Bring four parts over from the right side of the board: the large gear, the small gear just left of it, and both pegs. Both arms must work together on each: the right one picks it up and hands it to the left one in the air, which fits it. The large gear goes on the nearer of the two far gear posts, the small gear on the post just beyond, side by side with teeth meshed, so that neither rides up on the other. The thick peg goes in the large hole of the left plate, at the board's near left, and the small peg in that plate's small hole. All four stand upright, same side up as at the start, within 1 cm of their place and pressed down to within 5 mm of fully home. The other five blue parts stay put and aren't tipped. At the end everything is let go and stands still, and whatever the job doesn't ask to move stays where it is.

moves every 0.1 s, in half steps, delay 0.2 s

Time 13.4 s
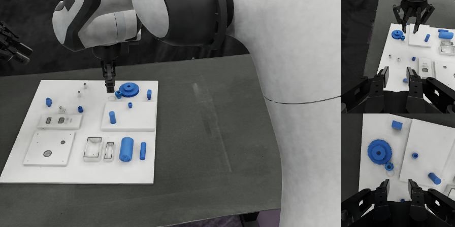C547 R455656424500600500527500404035e511536337 L400634430570571508512499401033e404540326

R494536514514468464500 L502500506
R492534513516468465500 L503502503
R492532513519466467500
R492530513519466467500
R492528513521466468500
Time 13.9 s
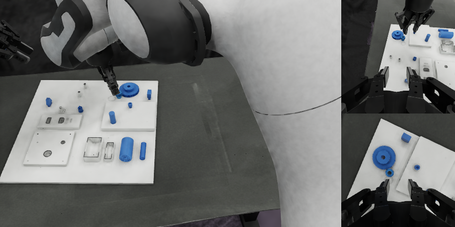C547 R457659424521597512549500413035e505539334 L400634431570571507510500401033e404541327

R492526513524466469500 L503496501
R489526512525466471500 L501494502
R488528510527466473500 L500496500
R490530507528464476500 L500496500
R491530505529464478500
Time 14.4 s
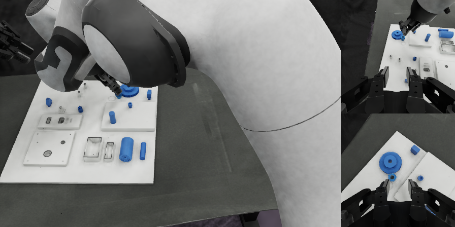C547 R457659426536588531568498427035e499541329 L400634431571571507510500401033e404541327

R494530502529464480500
R494528502530464482500
R494528500531462484500
R492530496524472488500
R494530494515480493500
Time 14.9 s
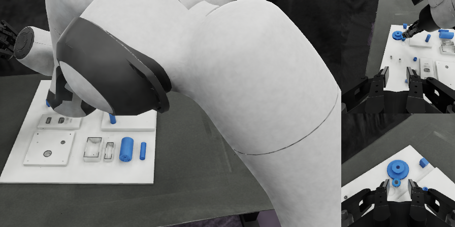C547 R457660428538574555583499445035e494543323 L400634431571570508510500401033e404541327

R492530494508490500500
R491528499505494503500
R492526500503496503500
R491526499
R491528497
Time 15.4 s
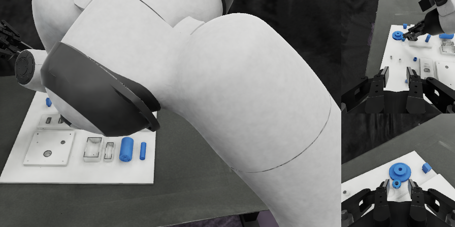C547 R457661428537571560586498449035e492544319 L400634431571570508510500401033e404541327

R491528497
R492526496
R497520497
R497510499
hold
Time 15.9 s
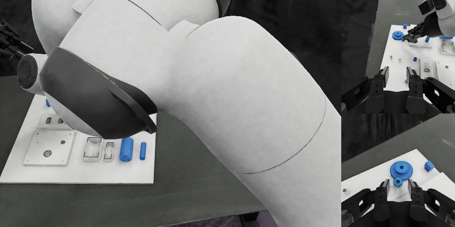C547 R456664427536571561587499450035e491545320 L400634431571570508510500401033e404541327

R496494501
R497492503
R497492503
R499492503
R498494501
R500496500
R501496497
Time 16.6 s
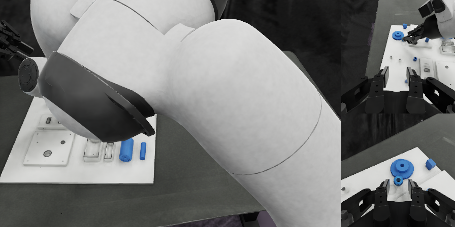C547 R456665427535570562587500451035e490546320 L400634431571570508510500401033e404541327

R501498497
R501498497
R505506503
R509514508
R510520512
R510522512
R511528513
R511532515
R509534516
R507534517
R505532517
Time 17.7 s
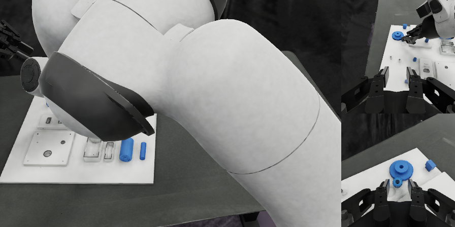C547 R457666428536570561587499450035e490546320 L401634431571570507510500401033e404541327

R501528516
R498522515
R496520514
R496518514
R496518514
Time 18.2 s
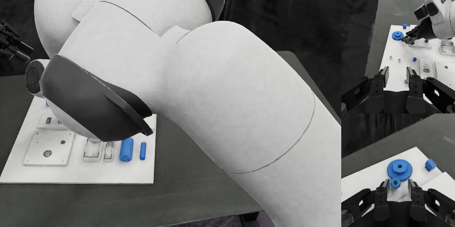C547 R458668429536571561587499450035e490548321 L401634431571570507510500401033e404541327

R496518514
R497516511
R499514509
R497508503
R496502499
R497498497
R499496496
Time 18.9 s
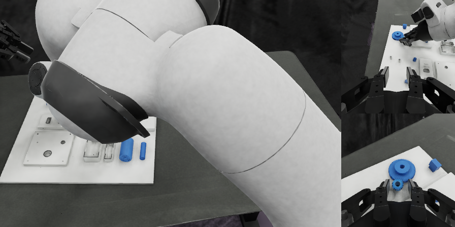C547 R458670431535570562587500451035e489550322 L401634431571570507510500401033e404541327

R501496497
R503496497
R503496497
R503496497
R503496497
R501496496
R501496496
R501496496498502501464
R503496497500502500464
R503496497500502500466
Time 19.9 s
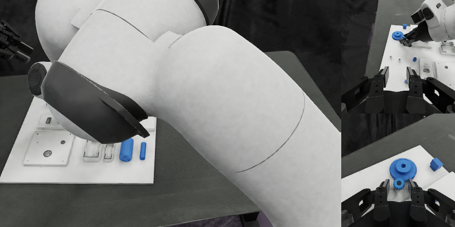C547 R458670431535571562587500451034e489550323 L401634431571570508511500401033e404541327

R503496497500502500480
R503498497500500500481
R503498497500500500481
R503500497
R505500496
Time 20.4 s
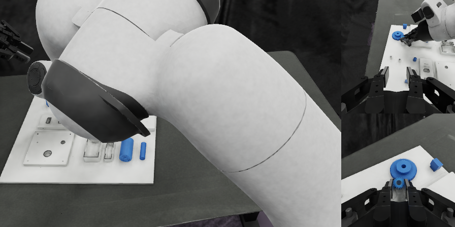C547 R458670431535571562587500450019e489550323 L401634431571570508511500401033e404541327

R505500496
R503500497
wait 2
R499470498
R497440499
R499436498487508506490
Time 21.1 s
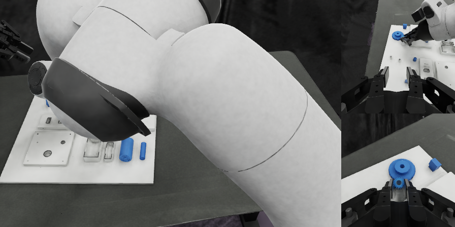C547 R458669431535571562587500450019e491547323 L401634431571570508511500401033e404541327

R501442496477516514490
R500458494464522520490
R499468498459526523490
R492474509458526526490
R482476516461526529490
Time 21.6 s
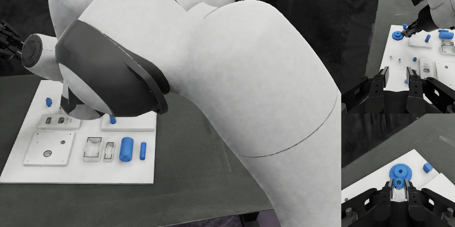C547 R458658430534581547579501439019e498541326 L401634431571570508511500401033e404541327

R469492522462526531490
R460508525464526532490
R459528523464524532490
R461542523467524534490
R465556522467524535490
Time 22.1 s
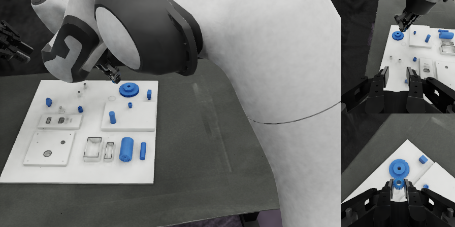C547 R456654431525594524568501426019e505539334 L401634431571570508511500401033e404541327

R469562522468524537490
R472560519470524539490
R474554519470524539490
R476546518473524542490
R474542519474524544490
